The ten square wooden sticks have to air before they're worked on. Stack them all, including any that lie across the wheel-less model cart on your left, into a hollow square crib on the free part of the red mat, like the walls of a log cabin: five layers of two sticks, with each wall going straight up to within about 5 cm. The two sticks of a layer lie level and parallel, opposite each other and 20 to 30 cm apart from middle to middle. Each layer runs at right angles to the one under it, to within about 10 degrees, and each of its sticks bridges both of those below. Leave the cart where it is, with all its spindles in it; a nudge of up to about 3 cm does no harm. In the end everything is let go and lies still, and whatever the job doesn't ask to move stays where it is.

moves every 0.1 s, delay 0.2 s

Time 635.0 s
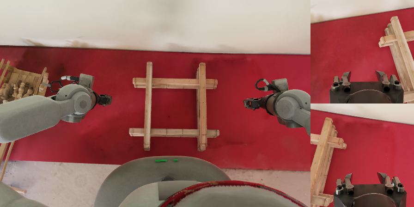C574 R593763327494594534598500518060e648646241 L448763330508594532598499478059e382639263

done
